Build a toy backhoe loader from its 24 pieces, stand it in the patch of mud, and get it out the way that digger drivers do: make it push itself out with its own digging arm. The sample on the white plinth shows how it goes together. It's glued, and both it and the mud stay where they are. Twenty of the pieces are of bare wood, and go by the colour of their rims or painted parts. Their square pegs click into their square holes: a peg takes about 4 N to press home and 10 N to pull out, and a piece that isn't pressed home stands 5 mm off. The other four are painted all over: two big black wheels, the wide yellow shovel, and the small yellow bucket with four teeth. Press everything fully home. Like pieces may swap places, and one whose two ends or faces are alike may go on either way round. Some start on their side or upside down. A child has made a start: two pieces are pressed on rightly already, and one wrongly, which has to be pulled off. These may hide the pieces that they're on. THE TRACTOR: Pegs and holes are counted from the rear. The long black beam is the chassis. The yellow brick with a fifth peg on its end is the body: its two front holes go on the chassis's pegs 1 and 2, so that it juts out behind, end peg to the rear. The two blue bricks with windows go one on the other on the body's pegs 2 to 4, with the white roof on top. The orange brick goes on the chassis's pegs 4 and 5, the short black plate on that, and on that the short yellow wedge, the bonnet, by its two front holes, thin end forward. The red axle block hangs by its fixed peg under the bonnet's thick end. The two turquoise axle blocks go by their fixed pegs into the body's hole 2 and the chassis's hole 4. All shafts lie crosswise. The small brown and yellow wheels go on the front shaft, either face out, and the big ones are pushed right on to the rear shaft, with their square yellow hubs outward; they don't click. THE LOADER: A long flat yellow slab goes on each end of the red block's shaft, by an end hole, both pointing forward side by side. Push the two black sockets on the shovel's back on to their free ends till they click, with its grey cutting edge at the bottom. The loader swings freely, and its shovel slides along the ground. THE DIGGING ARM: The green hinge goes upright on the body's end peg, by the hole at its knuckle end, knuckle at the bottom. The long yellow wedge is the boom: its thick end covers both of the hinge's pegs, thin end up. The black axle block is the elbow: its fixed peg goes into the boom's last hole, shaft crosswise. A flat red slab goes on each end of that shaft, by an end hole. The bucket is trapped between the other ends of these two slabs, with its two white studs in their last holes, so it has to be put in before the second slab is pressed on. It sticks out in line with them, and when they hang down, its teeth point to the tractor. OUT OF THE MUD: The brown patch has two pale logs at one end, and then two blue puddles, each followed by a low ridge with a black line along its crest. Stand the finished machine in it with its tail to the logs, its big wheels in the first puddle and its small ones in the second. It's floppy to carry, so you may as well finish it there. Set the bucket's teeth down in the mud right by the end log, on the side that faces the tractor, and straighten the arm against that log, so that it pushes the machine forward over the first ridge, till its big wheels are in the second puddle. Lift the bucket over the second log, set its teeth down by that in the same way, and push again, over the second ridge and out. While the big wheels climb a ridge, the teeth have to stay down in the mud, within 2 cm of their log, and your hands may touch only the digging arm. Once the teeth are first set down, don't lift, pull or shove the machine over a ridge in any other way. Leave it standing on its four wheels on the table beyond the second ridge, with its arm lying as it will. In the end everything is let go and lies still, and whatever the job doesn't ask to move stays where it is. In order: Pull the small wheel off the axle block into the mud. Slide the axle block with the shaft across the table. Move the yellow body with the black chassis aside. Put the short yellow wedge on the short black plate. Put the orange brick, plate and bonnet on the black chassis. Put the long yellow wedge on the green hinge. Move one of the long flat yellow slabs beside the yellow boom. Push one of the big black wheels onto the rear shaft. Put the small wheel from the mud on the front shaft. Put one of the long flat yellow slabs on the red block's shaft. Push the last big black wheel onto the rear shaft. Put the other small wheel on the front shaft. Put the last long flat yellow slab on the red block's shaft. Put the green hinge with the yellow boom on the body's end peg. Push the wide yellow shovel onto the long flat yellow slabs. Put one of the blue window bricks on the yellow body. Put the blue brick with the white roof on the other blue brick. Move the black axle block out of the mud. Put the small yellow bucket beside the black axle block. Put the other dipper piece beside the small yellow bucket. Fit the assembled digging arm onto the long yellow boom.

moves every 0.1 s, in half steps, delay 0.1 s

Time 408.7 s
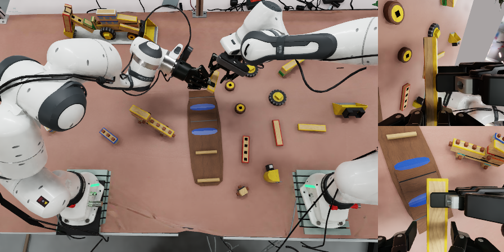C572 R523720373458588480413467536054e632614310 L521717361588533465541411519016e410620308

R486522512
R486518510
R488512508
R492504508
